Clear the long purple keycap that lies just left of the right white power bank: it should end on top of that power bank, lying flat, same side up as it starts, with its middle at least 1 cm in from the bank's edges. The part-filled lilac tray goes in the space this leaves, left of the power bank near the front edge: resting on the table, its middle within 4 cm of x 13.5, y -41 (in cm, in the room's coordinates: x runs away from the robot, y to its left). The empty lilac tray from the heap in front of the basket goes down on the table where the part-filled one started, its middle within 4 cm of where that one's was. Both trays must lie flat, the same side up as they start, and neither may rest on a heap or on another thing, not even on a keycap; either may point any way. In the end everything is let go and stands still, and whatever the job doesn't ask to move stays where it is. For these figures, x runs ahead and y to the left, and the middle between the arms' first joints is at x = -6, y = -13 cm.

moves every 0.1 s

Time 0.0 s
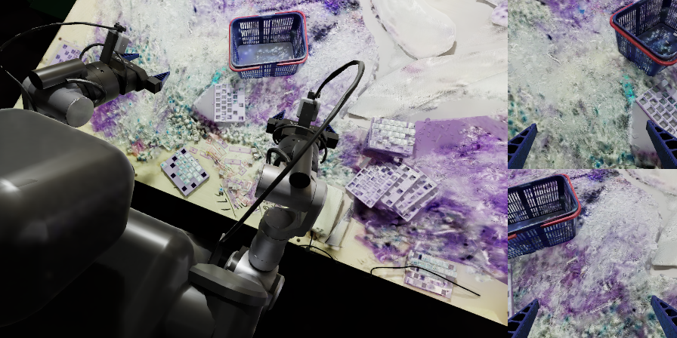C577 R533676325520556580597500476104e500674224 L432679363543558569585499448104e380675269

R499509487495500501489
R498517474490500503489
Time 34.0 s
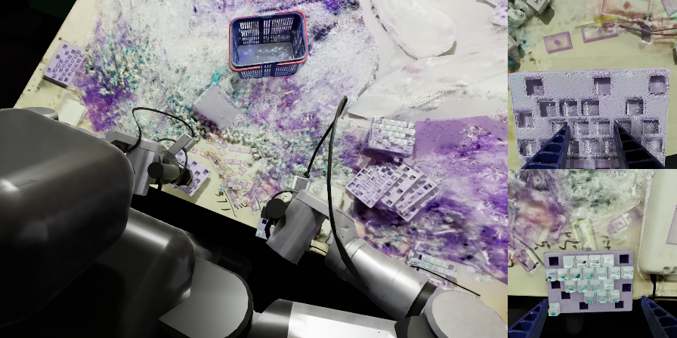C577 R524706261505598517596500471086e558596217 L446725296512598518582500443041e377660303

L500506500
L500506500
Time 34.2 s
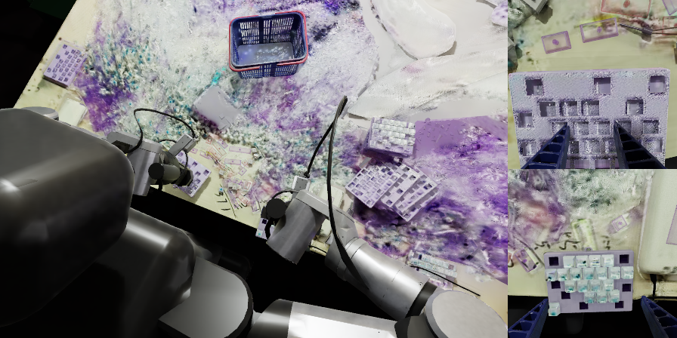C577 R524706261505598517596500471086e558596217 L446726296512598518582500443041e377660304

L499505500e501494508
L499503499e501494508
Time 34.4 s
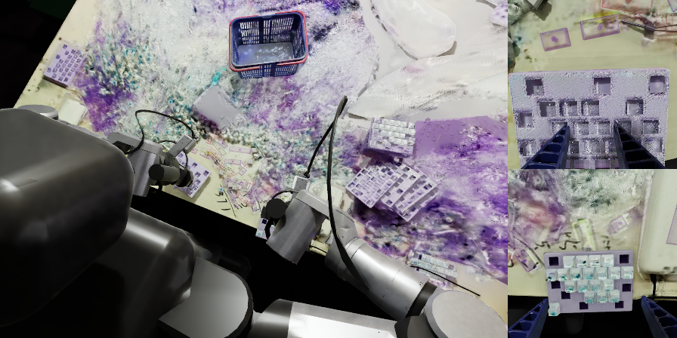C577 R524706261505598517596500471086e558596217 L445727296512598518582500443041e377659304

hold
hold
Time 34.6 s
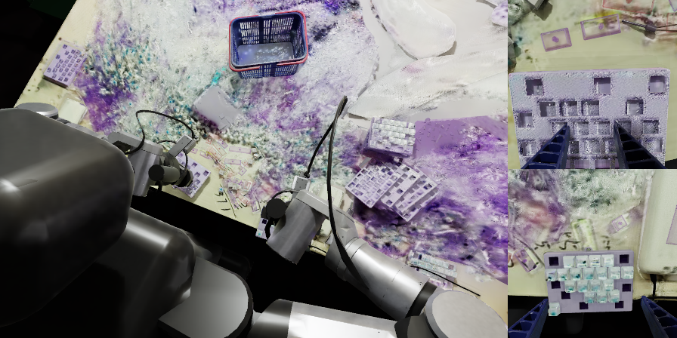C577 R524706261505598517596500471086e558596217 L445727296512598518582500443041e377659305

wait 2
L501503501
L501505501
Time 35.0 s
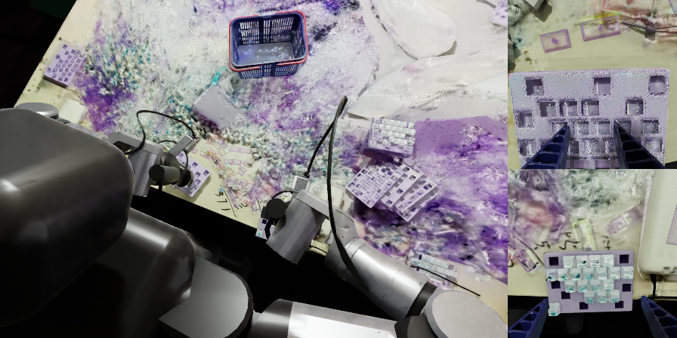C577 R524706261505598517596500471086e558596217 L445728296512598518582500443041e377659305

L500506500
L500506499
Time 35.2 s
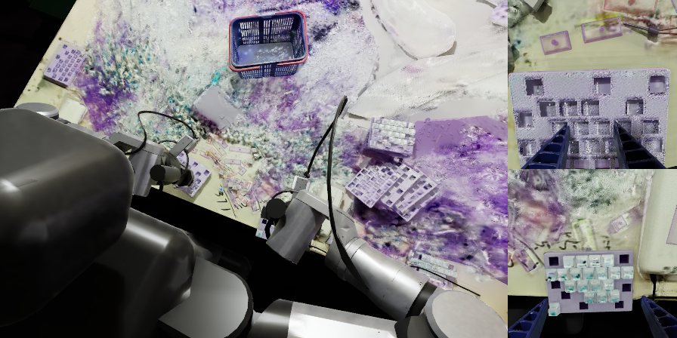C577 R524706261505598517596500471086e558596217 L446729297512597519582500443041e377659305

L500505498e501496505
L500505498e502495507
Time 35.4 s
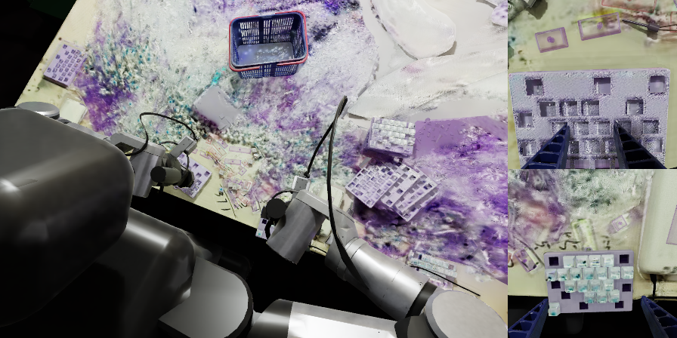C577 R524706261505598517596500471086e558596217 L446730296513598518582500443041e377658306

L499502501500500500514
L499501500500500500509
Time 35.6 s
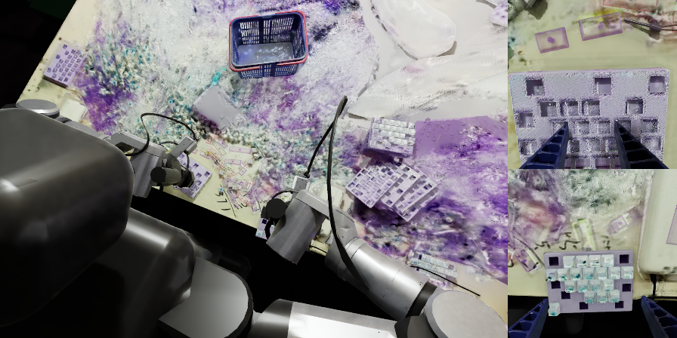C577 R524706261505598517596500471086e558596217 L445731296512598518582500443047e377658306

L500500500500500500506
hold
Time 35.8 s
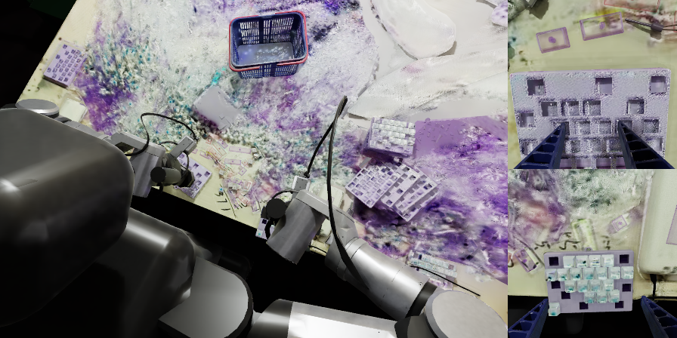C577 R524706261505598517596500471086e558596217 L445731296512598518582500443050e377658307

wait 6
L499490498
L498480497
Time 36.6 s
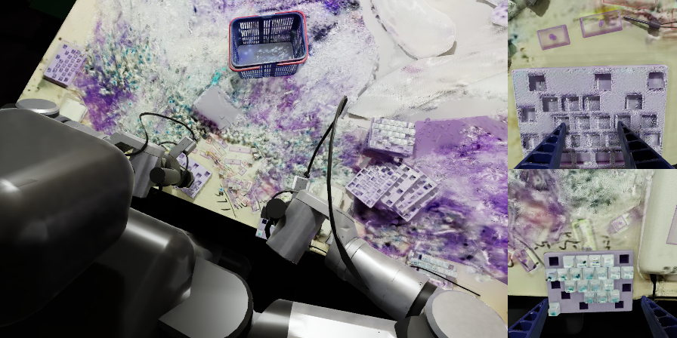C577 R524706261505598517596500471086e558596217 L445728295512598518582501443050e377657307

L500470502
L501464507
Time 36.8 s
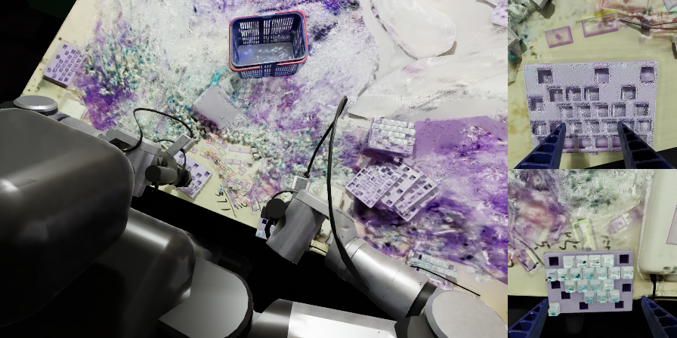C577 R524706261505598517596500471086e558596217 L445722296512598518582501443050e378655309

L503459511e509478523
L504457513e511472526
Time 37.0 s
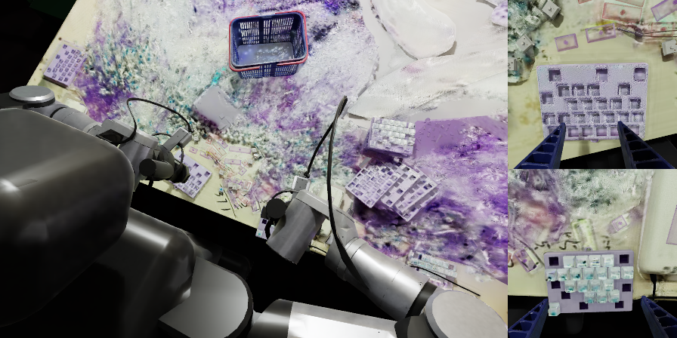C577 R524706261505598517596500471086e558596217 L445714297512598517582500443050e380652313

L503473511
L503491505
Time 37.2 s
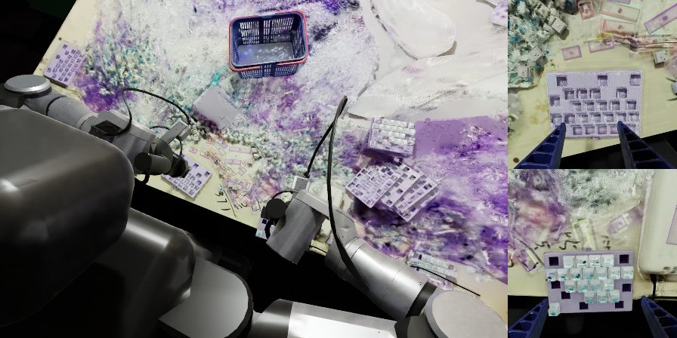C577 R524706261505598517596500471086e558596217 L446709299513598518582500443050e381648316

hold
hold
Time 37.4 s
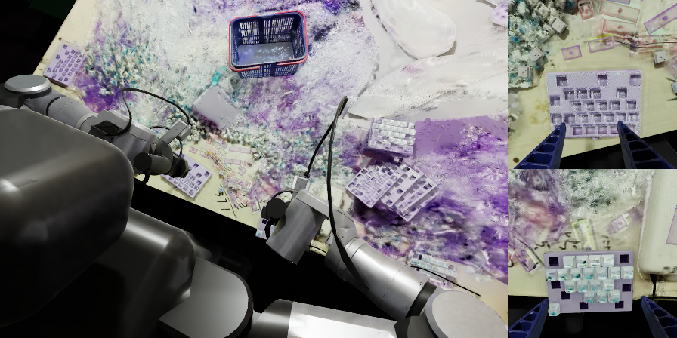C577 R524706261505598517596500471086e558596217 L446709299513598518582500443050e381648316

hold
hold
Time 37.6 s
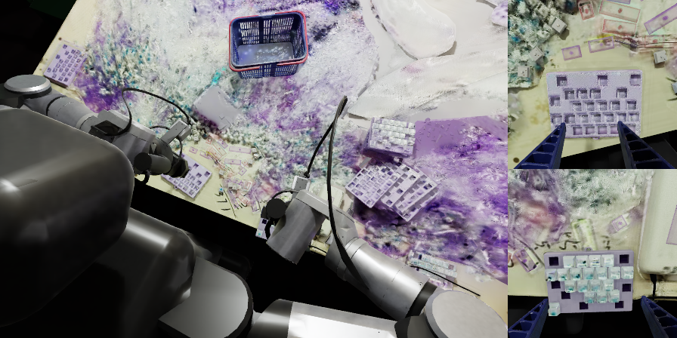C577 R524706261505598517596500471086e558596217 L446709299513598518582500443050e381648316

hold
hold
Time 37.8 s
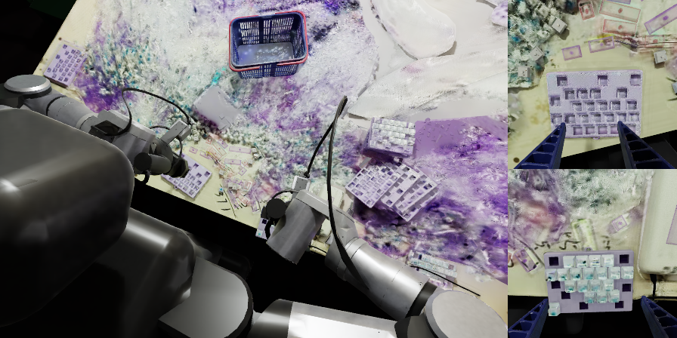C577 R524706261505598517596500471086e558596217 L446709299513598518582500443050e381648316

hold
hold
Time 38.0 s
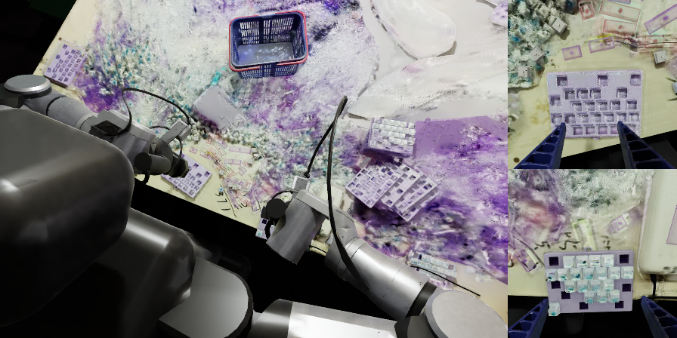C577 R524706261505598517596500471086e558596217 L446709299512598518582500443050e381648316

hold
hold
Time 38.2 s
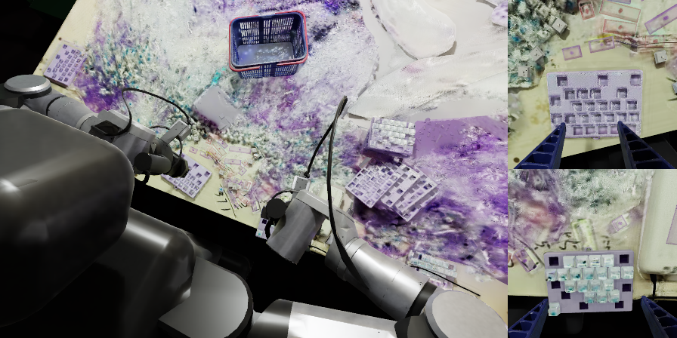C577 R524706261505598517596500471086e558596217 L446709299512598518582500443050e381648316

hold
hold
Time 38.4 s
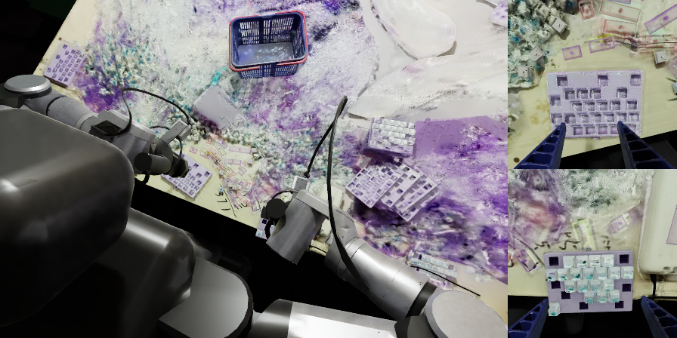C577 R524706261505598517596500471086e558596217 L446709299512598518582500443050e381648316

done
